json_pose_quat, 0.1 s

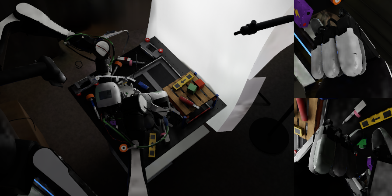R 351 -215 162, -31 -16 -94, -84 -42 35, 16, tips 37 92 68, 37 51 73, 23 74 6, 39 72 -7, 54 70 -20. L 299 -8 80, -29 19 -94, -54 -84 0, 72, tips 32 -121 77, 34 -25 81, 19 -74 13, 34 -73 -1, 48 -73 -14. Camera 27 -540 1142, 33 39 -86, 76 -65 0
{"right": {"position": [0.351, -0.215, 0.162], "rotation": [0.151, 0.837, -0.518, -0.090], "gripper": 0.016, "thumb": [0.037, 0.092, 0.068], "index": [0.037, 0.051, 0.073], "middle": [0.023, 0.074, 0.006], "ring": [0.039, 0.072, -0.007], "little": [0.054, 0.070, -0.020]}, "left": {"position": [0.299, -0.008, 0.080], "rotation": [0.052, -0.945, 0.275, 0.170], "gripper": 0.072, "thumb": [0.032, -0.121, 0.077], "index": [0.034, -0.025, 0.081], "middle": [0.019, -0.074, 0.013], "ring": [0.034, -0.073, -0.001], "little": [0.048, -0.073, -0.014]}}

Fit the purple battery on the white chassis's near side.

{"right": {"gripper": 0.022, "thumb": [0.037, 0.091, 0.068]}, "left": {"position": [0.270, -0.025, 0.083], "rotation": [0.058, -0.935, 0.295, 0.187], "gripper": 0.035, "thumb": [0.035, -0.108, 0.075], "index": [0.036, -0.038, 0.079]}}
